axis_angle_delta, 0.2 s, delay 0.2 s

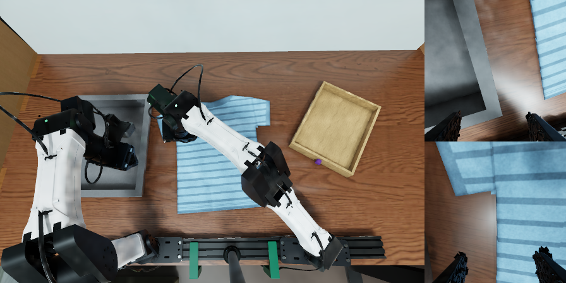R 347 171 81, 8 22 -97, 12 -97 -21, 43. L 241 294 163, 2 -21 -98, -22 -95 20, 44. Camera 64 35 799, 35 3 -94, 1 -100 -3

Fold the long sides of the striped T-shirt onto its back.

right position: -0.8 0.5 -2.1; rotation: -0.14 0.52 -0.84 2.6; gripper: 4.5
left position: -3.2 1.0 0.8; rotation: 0.91 0.08 -0.42 9.4; gripper: 4.5
